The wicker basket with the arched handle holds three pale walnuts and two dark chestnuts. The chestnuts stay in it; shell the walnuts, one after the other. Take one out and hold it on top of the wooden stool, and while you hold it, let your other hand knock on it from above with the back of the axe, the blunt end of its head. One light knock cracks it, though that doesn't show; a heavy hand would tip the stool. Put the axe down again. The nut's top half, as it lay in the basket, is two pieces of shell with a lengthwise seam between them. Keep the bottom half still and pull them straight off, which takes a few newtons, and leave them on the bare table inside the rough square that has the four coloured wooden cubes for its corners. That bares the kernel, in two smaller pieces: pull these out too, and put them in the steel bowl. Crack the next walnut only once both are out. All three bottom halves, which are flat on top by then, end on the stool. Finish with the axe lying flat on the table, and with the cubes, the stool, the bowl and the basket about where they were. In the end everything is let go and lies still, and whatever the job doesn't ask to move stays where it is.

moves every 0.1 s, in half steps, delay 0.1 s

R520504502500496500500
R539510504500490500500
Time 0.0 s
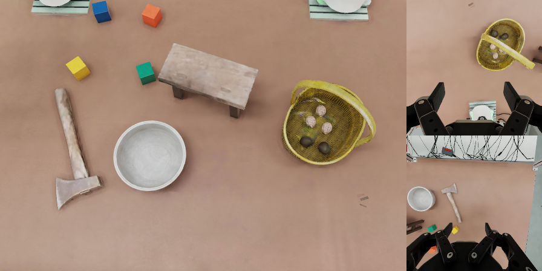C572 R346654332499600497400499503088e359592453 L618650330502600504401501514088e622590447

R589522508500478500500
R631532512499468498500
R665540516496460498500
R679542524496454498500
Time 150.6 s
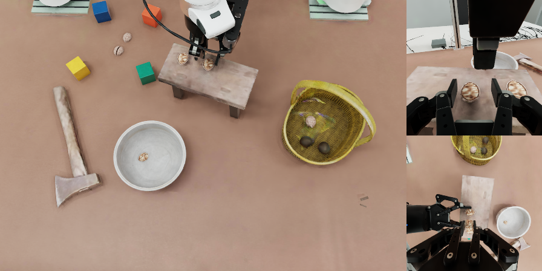C572 R495695372500600501472501404026e396607437 L497705372471527408405501530055e587597464

L600448576521496488500
L629442570530496483500
L661434565539496479500
L683428563547496475500e815500435
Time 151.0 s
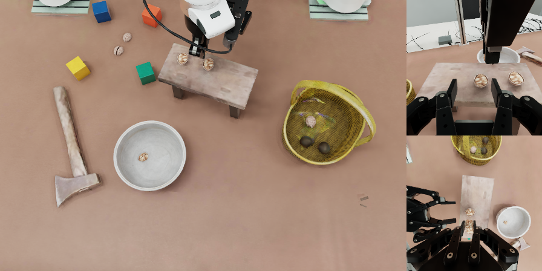C572 R495695372500600501472501404026e396607437 L507698381475535410405507529055e606591459

L692432550553498480500e833538454
L697434533554500487500
L693450506555502502500
L688470487560502513500
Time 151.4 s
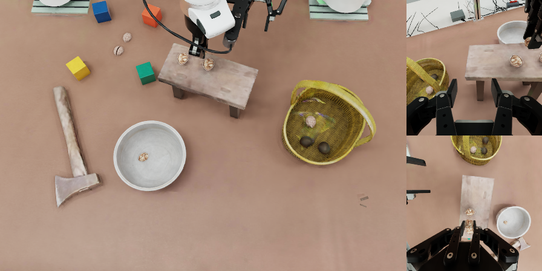C572 R495695372500600501472501404026e396607437 L533689385485559421405513528055e646594452

L679492470563502524500
L672506458565502532500e713680585
L651528455558506533500e660662589
L634544453548508531500
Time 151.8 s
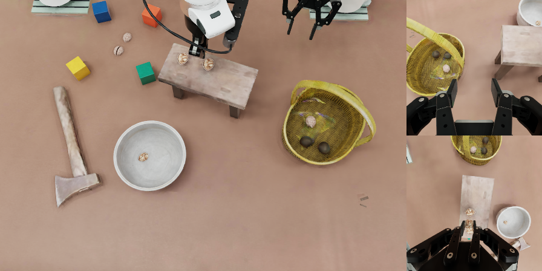C572 R495695372500600501472501404026e396607437 L561690378481580443405499530055e681614457

L608578456533512522500
L587604458521516514500
L573628456511520507500
L569640449503522503500
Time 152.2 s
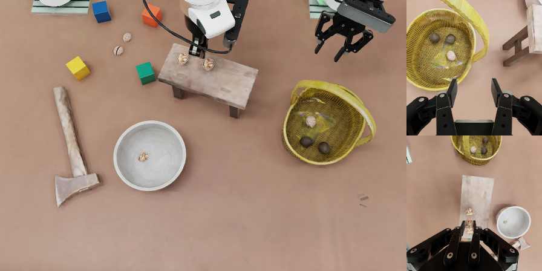C572 R495695372500600501472501404026e396607437 L578704371468587463409483537055e695632464

L570642441499522498500
L574642430499520496500e493496434
L558630419498516494500e486494406
L543618411495512491500
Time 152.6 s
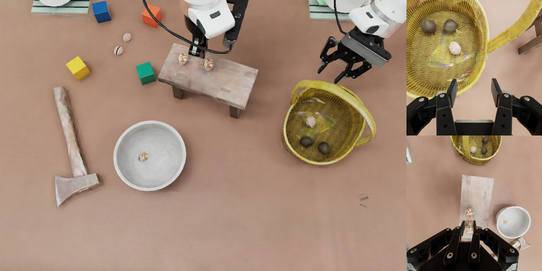C572 R495695372500600501472501404026e396607437 L587727368460587470415478549055e698639460

L519592410494508489500
L501568412492504491500
L494536423491500492500
L496514431492494496500
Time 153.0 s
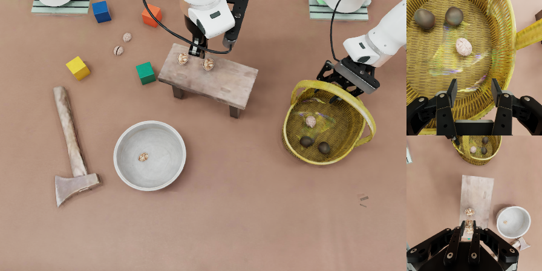C572 R495695372500600501472501404026e396607437 L588744361461588475419480555055e697643445

L506496447492490499500
L515486455493488501500
L521482462494488502500
L521480465494488502500
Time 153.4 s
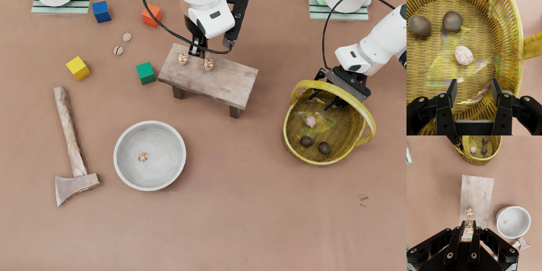C572 R495695372500600501472501404026e396607437 L585748357462589475420482557055e695644437

L519480466494488502500
L519480466494488502500
L517480471494490502500
L515484480496494501500
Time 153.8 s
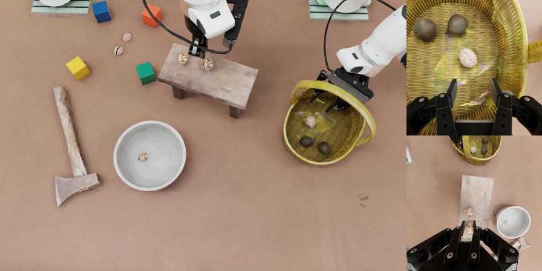C572 R495695372500600501472501404026e396607437 L586747355462588473418482555055e695644438

L510488490
L504492499
L501496504
L498500507
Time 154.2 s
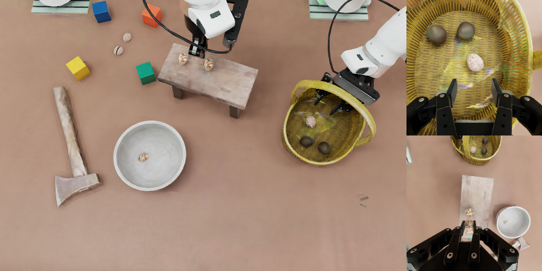C572 R495695372500600501472501404026e396607437 L588745352462588470417483553055e695643439

L498502507
L498502507
L498502507
L499502506
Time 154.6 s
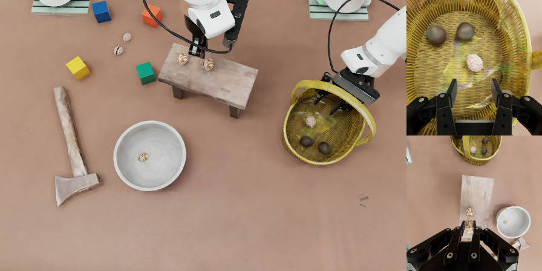C572 R495695372500600501472501404026e396607437 L588745352462588470417482553055e695643439

L501502504
hold
L503502500
L504502499
L504502499
L504502499
L503502500
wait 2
L499508496
L494514492
L485526481
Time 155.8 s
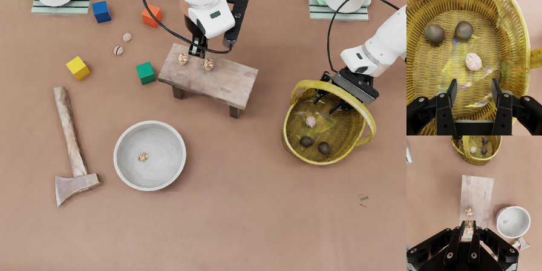C572 R495695372500600501472501404026e396607437 L587745353462588470417482553055e695643439

L473538470
L463546461
L453548455
L449544456
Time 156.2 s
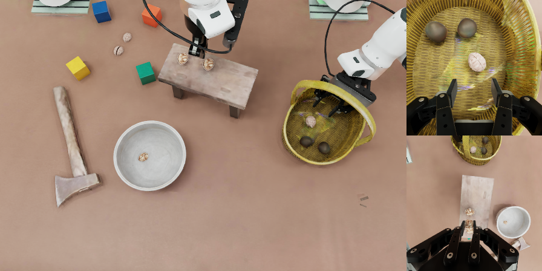C572 R495695372500600501472501404026e396607437 L587749351465589470417485553055e694644435

L452538459
L458532467501500507500
L465528472501500507500
L470522478501500507500
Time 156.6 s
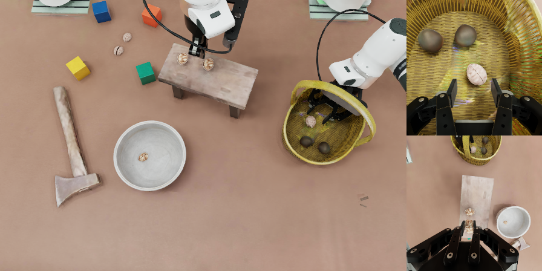C572 R495695372500600501472501404026e396607437 L584753347465589470417485553055e691647428

L473520483501500507500
L476516486502500506500
L476514489
L476512489
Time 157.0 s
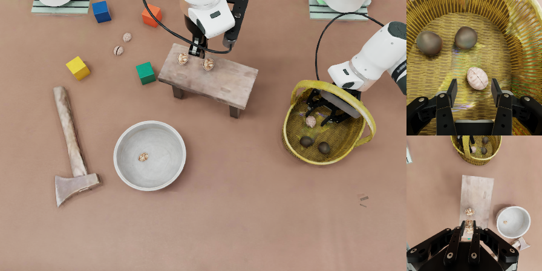C572 R495695372500600501472501404026e396607437 L583754346465589470417485553055e691649427

L476512489
L477512490
L481510492
L489506496
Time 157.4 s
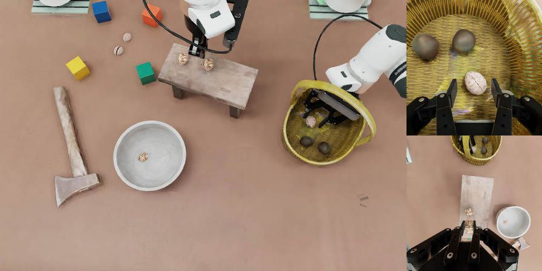C572 R495695372500600501472501404026e396607437 L581755345464588470417484553055e691651425

hold
L504498499
L508496501
L510494502
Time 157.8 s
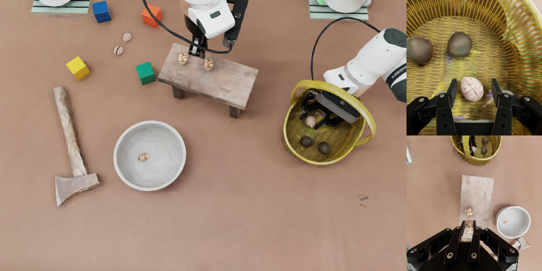C572 R495695372500600501472501404026e396607437 L579756344462588471417482552055e691655424

L508494504
L508494504
L508494504
L508494504
L505494503
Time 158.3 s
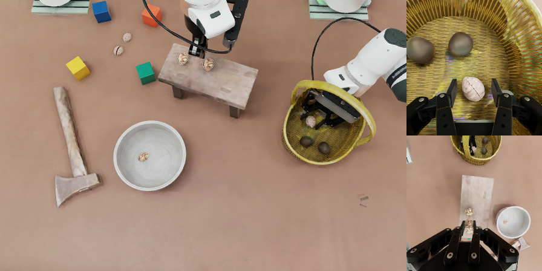C572 R495695372500600501472501404026e396607437 L579756344462588471417482553055e691655424

L504494505
L501496507
L501498507
L502500506
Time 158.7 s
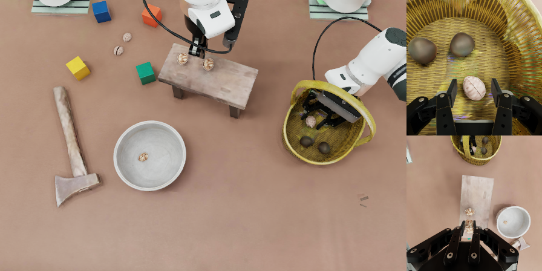C572 R495695372500600501472501404026e396607437 L580756344462588470417482553055e692654425

L504500502
L504500499
hold
hold
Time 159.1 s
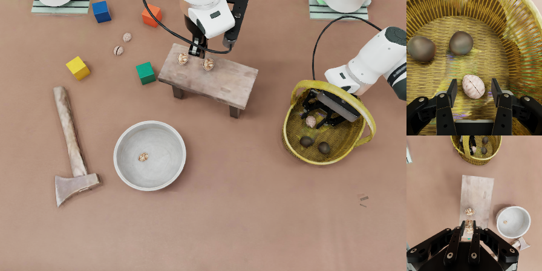C572 R495695372500600501472501404026e396607437 L580756345463588471417483554055e692654425

hold
hold
L496500501
L496500501
R491498486 L496500501501498502460
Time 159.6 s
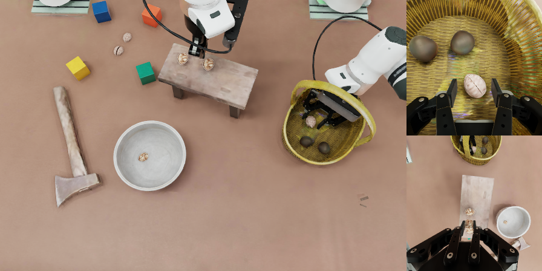C572 R495695372500600501472501404026e395607437 L580756345463588470417483554055e691653425

R483496473501498502490 L497500500500498503460
R461496439504498502490 L497500500500498503460
R445496410505494503490 L497500500498500501464
R428506376506494498490 L497500500500500500467
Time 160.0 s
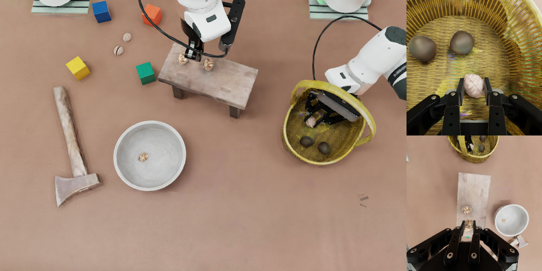C572 R491695369498600500471500404026e395607436 L580756345463588470417483553033e691653425

R421520355508494491490 L499500498500500500467
R422552350507498484490 L501496502500500500467
R428576350508502478490 L504490505
R440600356505502478490 L513476516
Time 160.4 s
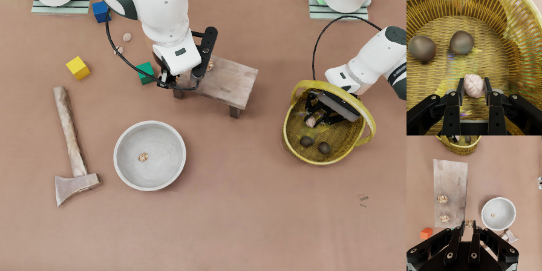C572 R475696349499600501471501404026e391609431 L580756345463588470417483553033e692653425

R444616365503502482490 L522462524
R453630376501498489490 L540444540
R460638383499496496490 L557432554
R471644395498494501490 L558420571497500497490
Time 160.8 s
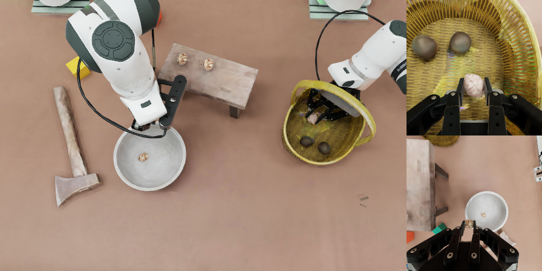C572 R461712331503600502468503405026e387615422 L581751347462587470417482552033e693650430

R478648400497492505490 L554414585496500495490
R490652418495492504490 L520408597491496495490
R501656432496492501490 L489404604486494496490
R512648452496494498490 L447398602483490495490
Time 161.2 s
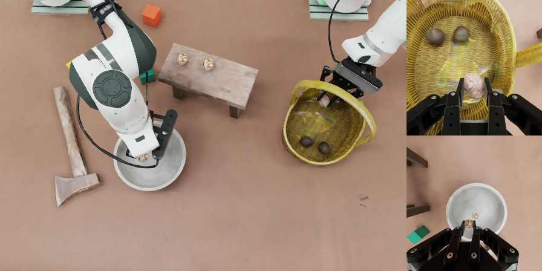C572 R454733321500600502469502405026e389627413 L586737357462586466416483551033e696640445

R517638463496494498490 L419394597478488495490
R517612471496494498490 L396394579481488495490
R517588473496494498490 L387392561483490495490
R517560473496494498490 L377390535489494499490
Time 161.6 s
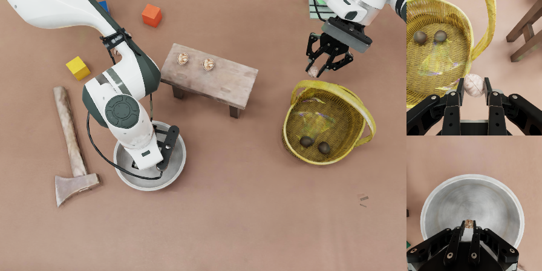C572 R453752319499600502469502405026e392637408 L573721373464583457413487548033e693631453

R515540475496496498490 L366388519496498501490e445450413
R515526475496496498490 L352392499503508503490e428448386
R514518476495496497490 L344394482507514502490
R512516477496496498490 L339410453510528497490
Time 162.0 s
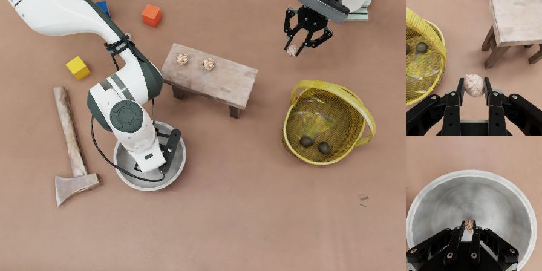C572 R454756318499600502469502405026e393640407 L554706380462581456414486549033e687625444

R511516478496496498490 L334420431511540494490
R511518478497496497490 L336440412512554490490
R509518480497496497490 L341460400514562489490
R510518481 L369488405512556490490e386530363
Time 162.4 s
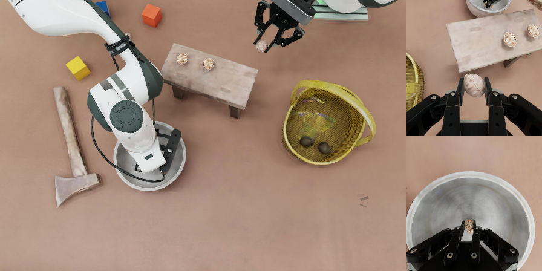C572 R454756318499600501470501405026e393641407 L531696375456585469425485565033e673621424

R509514485 L394510416512546493490e402540386
R507508492 L432532442509530495490
R506502498 L463546461506520498490
R504496502 L484548477504512499490
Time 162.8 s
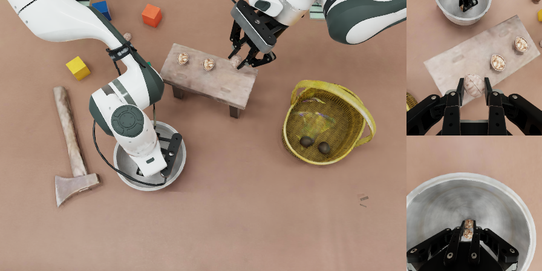C572 R455759315500600500471500404026e393644406 L516698366455588483440484578033e659624409

R503494503 L493546485504508502490
R501494504 L493532485503506503490
R499496506 L490524485501506504490
R497496505 L487514487499506506490
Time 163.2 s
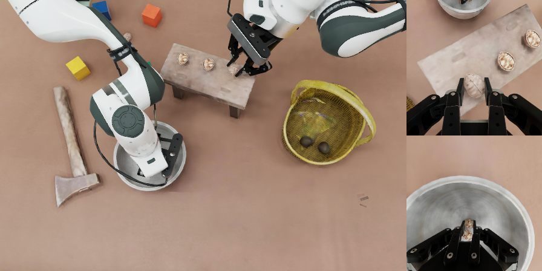C572 R456759315500600500471500404026e394644406 L516705365457589486441484579033e656625406

R497496505 L486508489499506506490
R495496504 L486502489499506506490
R495496504 L488500489499506506490
R495498504 L488498489498506504490
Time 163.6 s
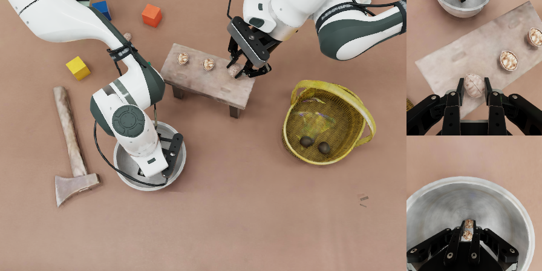C572 R456759315501600500471500404026e394644406 L516707365456589486441484579033e656626406

R495498504 L488498489498506504490
R495498504 L488498489499504506490
R497498505 L490498490
R497498505 L489498493
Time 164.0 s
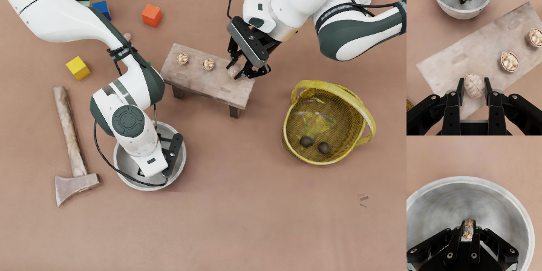C572 R456759315501600500471500404026e394644406 L515707364456588485442485580033e656626405

R497498505 L493498498
R497498505 L496498501
R497498505
R497500505
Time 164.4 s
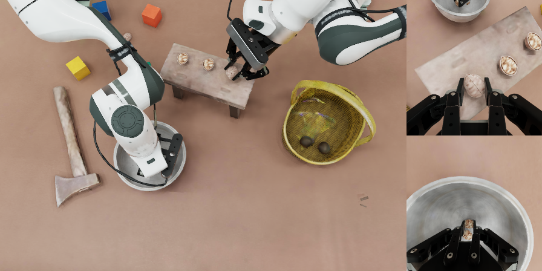C572 R456758315501600500471500404026e393644406 L514707363453587486443482580033e656629404

R497500505
R498500504 L504500499
L504500499
L504500499
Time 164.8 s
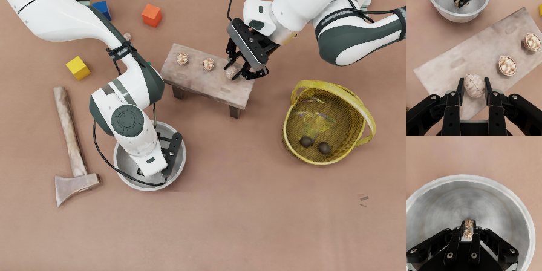C572 R455758316500600501471501404026e393644406 L514707363453587487444482580033e657629404

L504500499
L504500499
hold
hold
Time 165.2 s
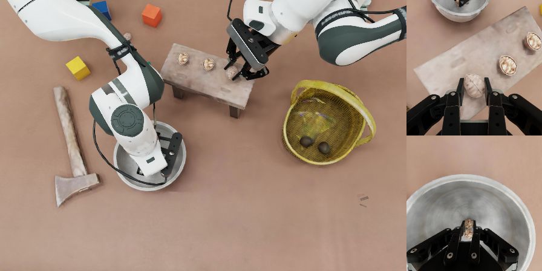C572 R455758316500600501471501404026e393643406 L514707363453587487443482580033e657629404

hold
R502500499500500500521 L502500499
R502500499500500500521 L502504499
R502500499500500500521 L503506497
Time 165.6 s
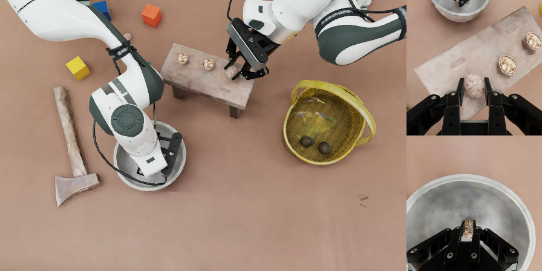C572 R455758316500600501471501404031e393643406 L514707363453587487443482581033e657629404

R502500499500500500511 L503508497
R502488499 L502508499500500497527
R502476499 L502508499500500497527
R500446500 L502506499500500500527
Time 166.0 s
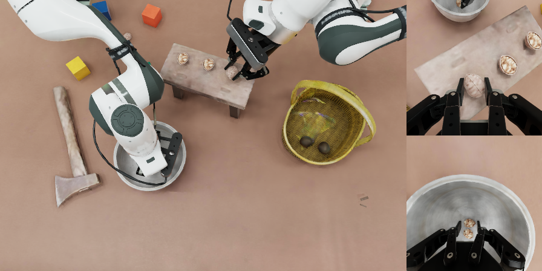C572 R455758316500600501471501404047e393643406 L514707363454588486443483581038e656629404

R500420500 L500506500500500500518
R485396504500506500500 L500498500500500500505
R471382508500512500500 L500490500
R435394519502528499540 L499474498498498501500
